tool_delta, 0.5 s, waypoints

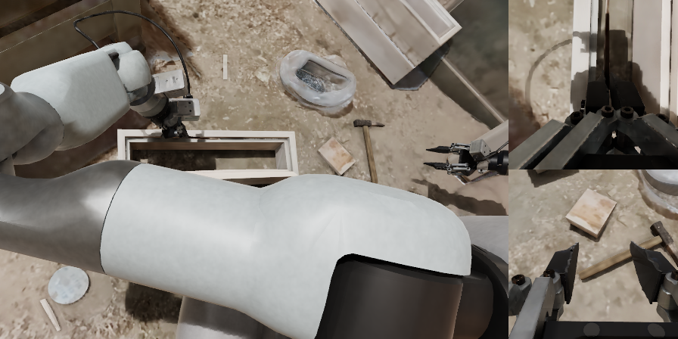R 772 758 321, -66 70 26, 36 0 93, 45. L 56 814 328, 45 89 0, 13 -6 -99, 4. Camera 991, 27 92 28, 96 -28 0

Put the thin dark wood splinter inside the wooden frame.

R500500500500500500501 L486526501493489501496
